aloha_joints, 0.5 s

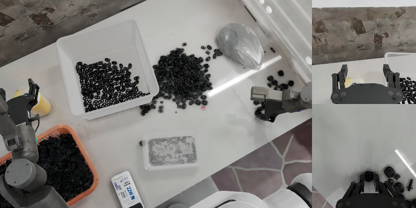R joints -62 61 35 -106 11 22 52, 207 -440 15, 20 25 -95, 78 -63 0, 19. L joints -10 8 -4 -116 -7 51 -9, 572 229 300, 96 -14 -25, -15 -99 1, 72. Camera 163 24 1016, 25 -14 -96, -49 -87 0
[-0.183, 0.143, -0.069, -2.027, -0.126, 0.887, -0.165, 1.00, -1.081, 1.059, 0.607, -1.857, 0.184, 0.387, 0.907, 0.27]

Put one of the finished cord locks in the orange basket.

[-0.183, 0.143, -0.069, -2.027, -0.126, 0.887, -0.165, 1.00, -1.127, 1.034, 0.716, -1.909, 0.173, 0.419, 0.977, 0.00]
